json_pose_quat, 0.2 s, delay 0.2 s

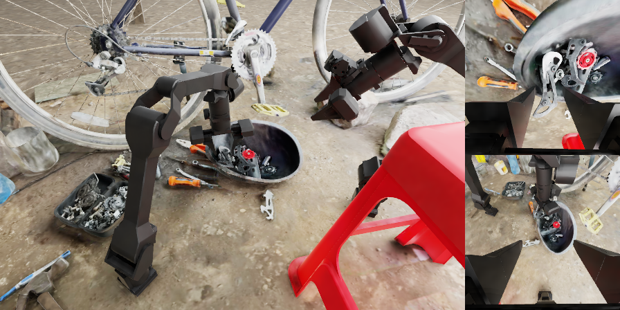R 118 -169 309, 41 54 -74, 79 -61 0, 86. L 265 27 111, -3 -5 -100, -15 -99 6, 46. Camera -340 211 632, 72 -25 -65, -33 -94 0
{"right": {"position": [0.118, -0.169, 0.309], "rotation": [0.161, -0.836, -0.413, -0.324], "gripper": 0.086}, "left": {"position": [0.265, 0.027, 0.111], "rotation": [0.027, 0.997, -0.075, -0.012], "gripper": 0.046}}

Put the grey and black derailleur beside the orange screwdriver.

{"left": {"position": [0.266, 0.027, 0.103], "rotation": [0.022, 0.997, -0.079, -0.011], "gripper": 0.047}}
